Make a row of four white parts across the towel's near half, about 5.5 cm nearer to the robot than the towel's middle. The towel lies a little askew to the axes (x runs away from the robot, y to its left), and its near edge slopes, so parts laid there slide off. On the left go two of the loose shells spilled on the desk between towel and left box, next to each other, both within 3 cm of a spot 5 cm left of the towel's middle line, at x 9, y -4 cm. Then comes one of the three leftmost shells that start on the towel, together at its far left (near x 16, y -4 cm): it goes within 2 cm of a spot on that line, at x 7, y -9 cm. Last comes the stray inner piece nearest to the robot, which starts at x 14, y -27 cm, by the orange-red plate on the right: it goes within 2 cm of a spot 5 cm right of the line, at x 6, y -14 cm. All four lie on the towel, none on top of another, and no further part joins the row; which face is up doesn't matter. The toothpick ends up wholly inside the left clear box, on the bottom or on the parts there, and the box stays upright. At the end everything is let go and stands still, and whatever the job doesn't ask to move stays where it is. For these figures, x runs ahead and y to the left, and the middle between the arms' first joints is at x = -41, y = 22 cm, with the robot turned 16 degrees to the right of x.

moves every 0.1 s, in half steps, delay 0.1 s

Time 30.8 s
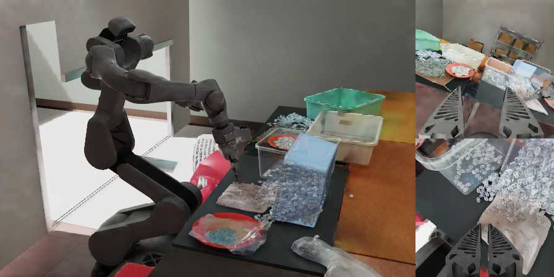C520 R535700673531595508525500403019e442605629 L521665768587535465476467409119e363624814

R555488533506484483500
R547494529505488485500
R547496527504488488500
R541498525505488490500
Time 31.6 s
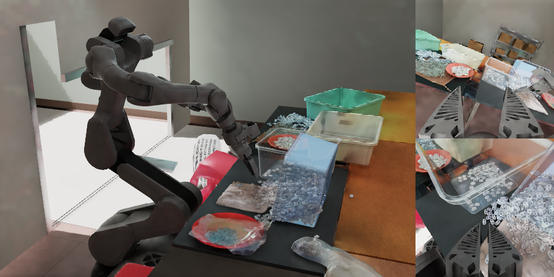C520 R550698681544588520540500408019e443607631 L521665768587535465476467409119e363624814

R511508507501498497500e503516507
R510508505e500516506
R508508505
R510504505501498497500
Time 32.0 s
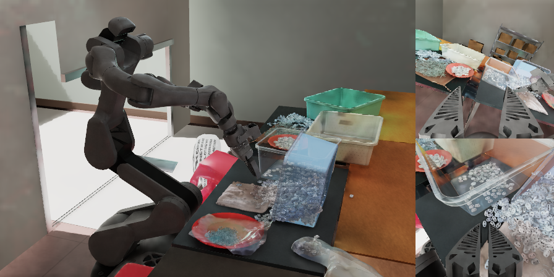C520 R552700682545587520541500409019e443609632 L521665768587535465476467409119e363624814

R513502506
R513502506
R508502504
R505500502
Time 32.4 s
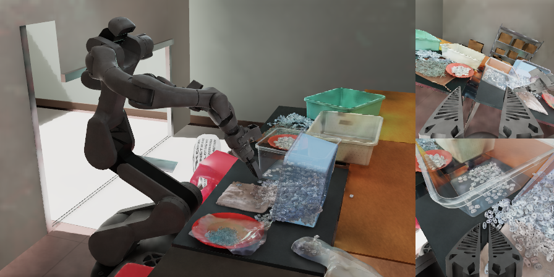C520 R553701683545587521542500409019e444610633 L521665768587535465476467409119e363624814

R504498500
R504498500
R504498500
R504498500
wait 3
R506504504
R511510507
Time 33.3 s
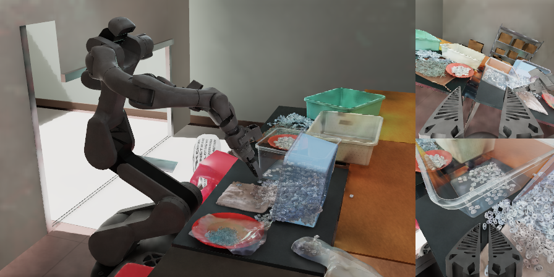C520 R554701683545587521542500409019e444610633 L521665768587535465476467409119e363624814

R511512507500502500500
R504510505
R501510502
R498510501
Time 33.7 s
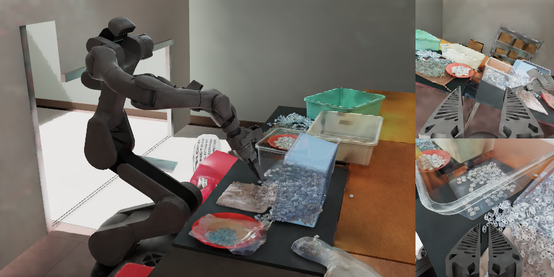C520 R556703684546586521541500409019e445611635 L521665768587535465476467409119e363624814

R497514499
R497514499
R498514501
R498510501
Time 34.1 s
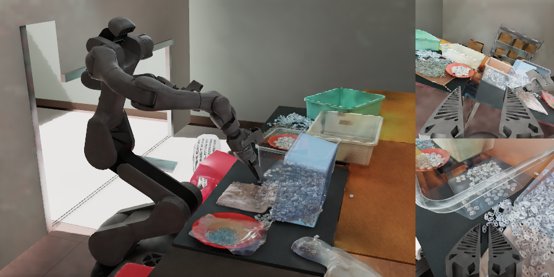C520 R556705684546586521541500409019e445612635 L521665768587535465476467409119e363624814

R498508501
R498504501
R497504499
R497502499
R497502499
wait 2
R498502501
R498504501
hold
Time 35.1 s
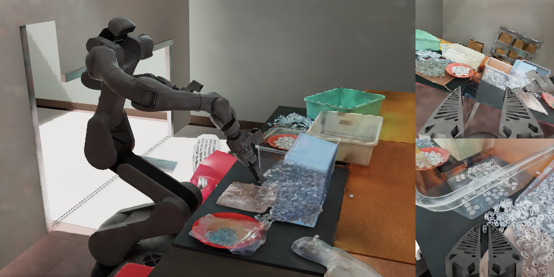C520 R556706684546586521541500409019e445612635 L521665768587535465476467409119e363624814

hold
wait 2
R502500499500502500495
R501500497500502500495
R500500500500500500492
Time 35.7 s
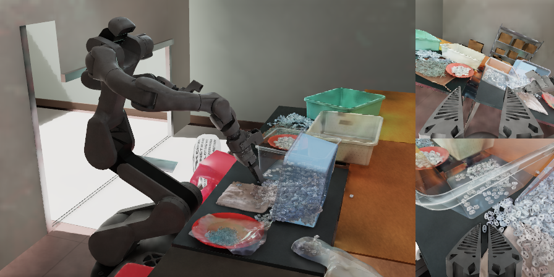C520 R556706684546586520541500409016e445612635 L521665768587535465476467409119e363624814

R498500501500500500493
R498500501500500500495
R500498500500500500495
R500498500500500500495
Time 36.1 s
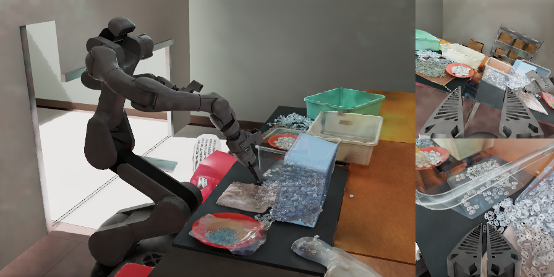C520 R556706684546586520541500409010e445613635 L521665768587535465476467409119e363624814

R500500500500500500495
R500500500500500500506
hold
hold
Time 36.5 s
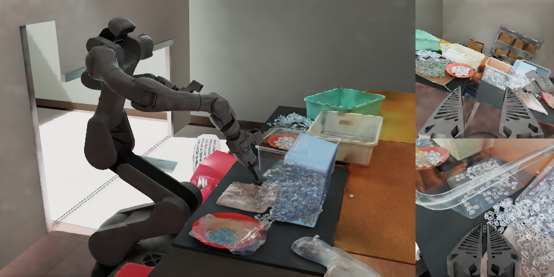C520 R556706684546586520541500409010e445613635 L521665768587535465476467409119e363624814

hold
R497474497
R492448495501504502500
R486446484499508503500
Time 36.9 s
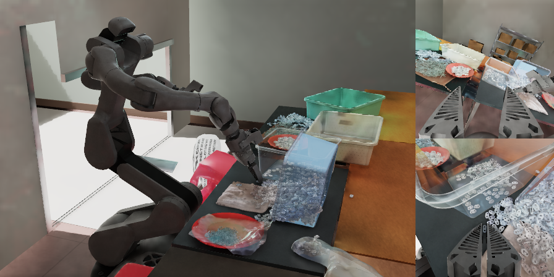C520 R555704684545587520540500409010e445612634 L521665768587535465476467409119e363624814

R478462476497508503500
R459480464497510503500
R449488455499514503500
R450496457499512503500
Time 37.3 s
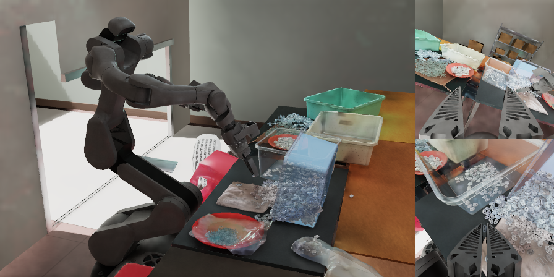C520 R549697679545588516534500406010e441609630 L521665768587535465476467409119e363624814

R456500461499510503500
R460502468499510503500e467512485
R466502472499510503500e471514490
R464510479500506504500
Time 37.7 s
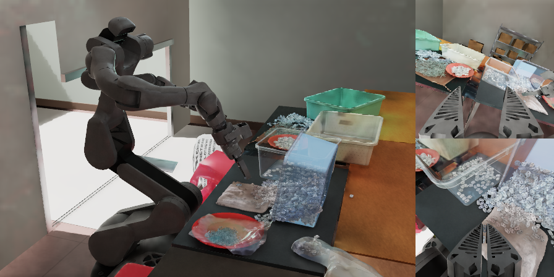C520 R540697672545589512527500404010e434609626 L521665768587535465476467409119e363624814

R475506484500504504500
R484506487
R488508492
R491508493500502500500
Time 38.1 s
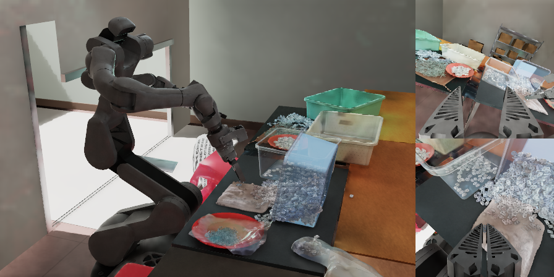C520 R536699669543590511524500403010e430610624 L521665768587535465476467409119e363624814

R493506494
R496506495
R496506495
R496506495
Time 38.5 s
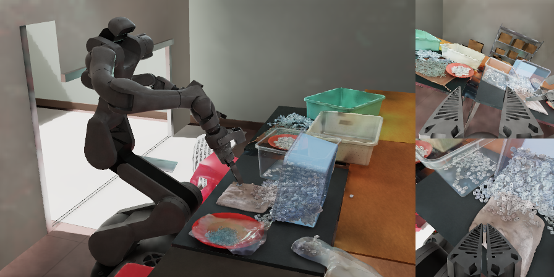C520 R534700667543590510524500403010e428611624 L521665768587535465476467409119e363624814

R497506497
R499504498
hold
hold
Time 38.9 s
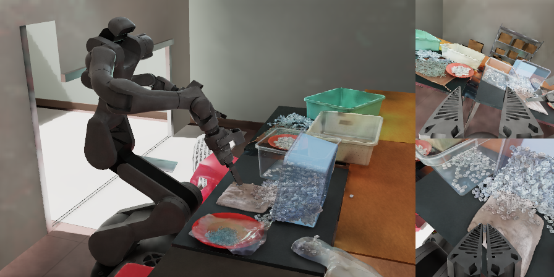C520 R533701667543590510523500403010e428611623 L521665768587535465476467409119e363624814

hold
R500502500500502500518
R500502500500502500518
R503486501500504500513
R505470502500506500500
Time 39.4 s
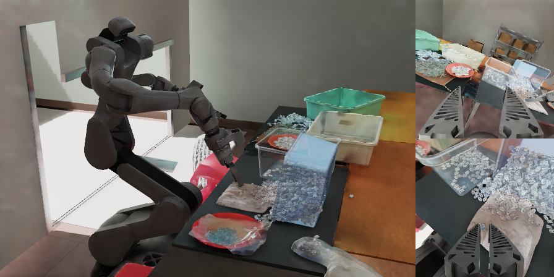C520 R533701666543590510522500403026e428611623 L521665768587535465476467409119e363624814

R529472498500516496500
R550482496500528494500
R559490497500534494500
R558494502502532493500
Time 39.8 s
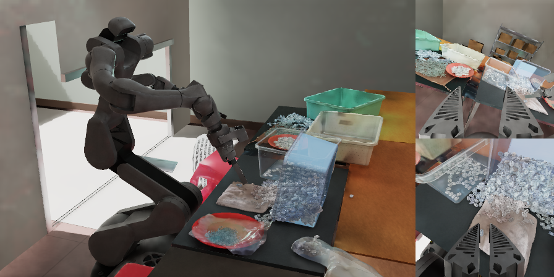C520 R539698665545589503508499400027e430611625 L521665768587535465476467409119e363624814

R537494503502520495500
R531498503501516497500
R533496498500518496500
R535496502500520496500
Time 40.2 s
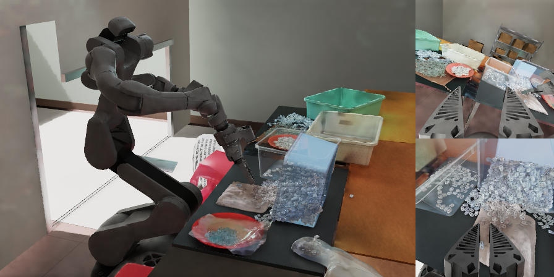C520 R546698665548588496493499400027e435614628 L521665768587535465476467409119e363624814

R522498502501514497500
R520498503501508497500e517490506
R517500500500508500500e517484504
R520494501499506498500
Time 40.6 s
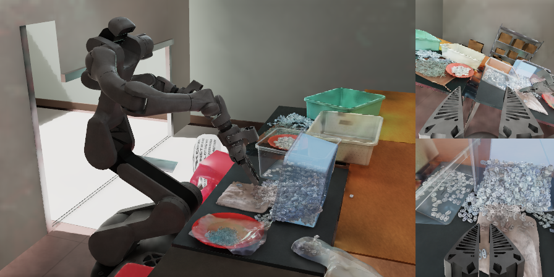C520 R550699665549587492485500401027e438615631 L521665768587535465476467409119e363624814

R519494499499504498500
R512502498500504500500
R512504498500506500500
R510504498e511482500
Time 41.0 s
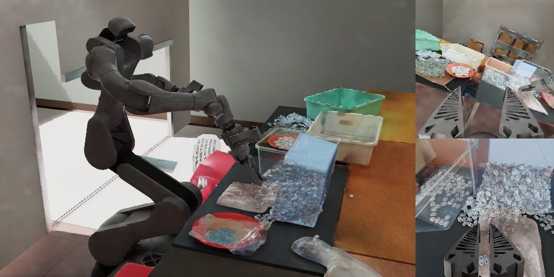C520 R553699665549587491482500402027e440614632 L521665768587535465476467409119e363624814

R504504500e509476497
R513486500
R509488501
hold
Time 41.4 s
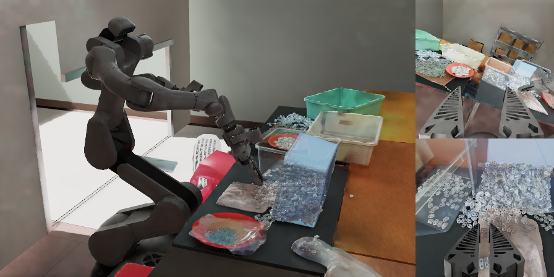C520 R554699665549587490480500402027e442611632 L521665768587535465476467409119e363624814

hold
hold
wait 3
R499508498500502500500
R499514498
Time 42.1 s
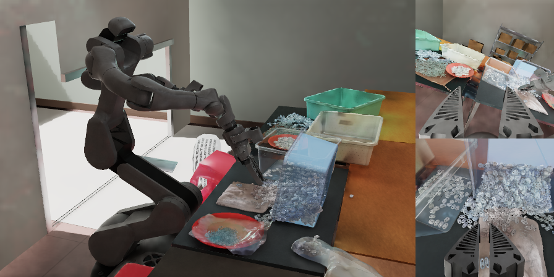C520 R554699665549587490480500402027e442611632 L521665768587535465476467409119e363624814

R497518499
R497516499499502498500
R500514500e501490497
R497516499e506484498
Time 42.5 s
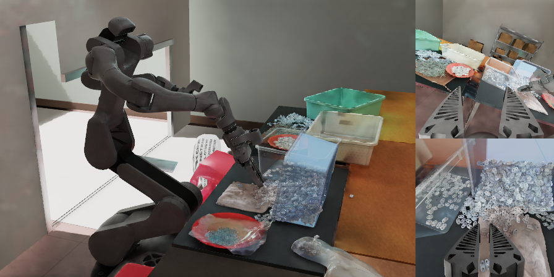C520 R554702665549587489479500402027e442612632 L521665768587535465476467409119e363624814

R507500502
R505502502500502500500
R501504502
hold
